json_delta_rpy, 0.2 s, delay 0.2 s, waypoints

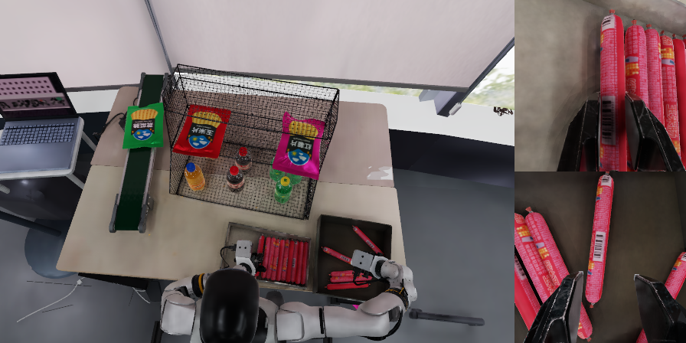R 197 -371 73, 35 34 -87, 92 -31 24, 36. L 208 -49 17, 60 -39 -70, -9 -90 42, 15. Camera -10 -43 1113, 44 1 -90, 5 -100 1

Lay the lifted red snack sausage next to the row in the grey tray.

{"right": {"position": {"x": -2.9, "y": -13.9, "z": -0.8}, "rotation": {"roll": 0.4, "pitch": 2.0, "yaw": -4.0}, "grip": 0.45}, "left": {"rotation": {"roll": 0.5, "pitch": 0.2, "yaw": 0.3}, "grip": 0.08}}
